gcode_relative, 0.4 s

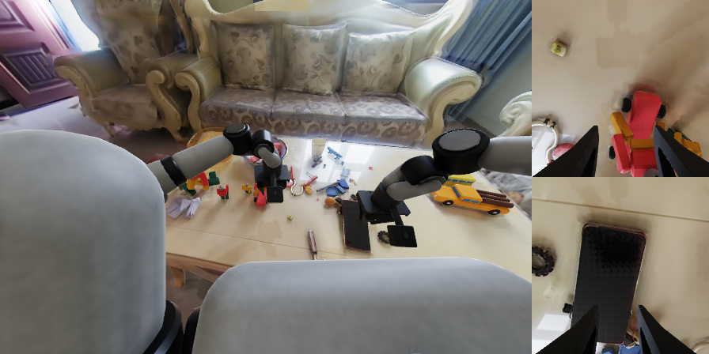R 301 -228 116, 0 0 -100, 7 100 0, 29. L 421 39 102, -2 3 -100, -4 100 3, 41. Base. Camera 65 61 538, 70 -2 -72, -2 -100 0

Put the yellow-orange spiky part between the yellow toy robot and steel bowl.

T1 G91 G1 X10.2 Y-39.0 Z12.2 A0.2 B0.0 C-0.4 S29.7
T2 G91 G1 X41.4 Y-92.0 Z-28.6 A-0.5 B-0.3 C0.9 S41.8
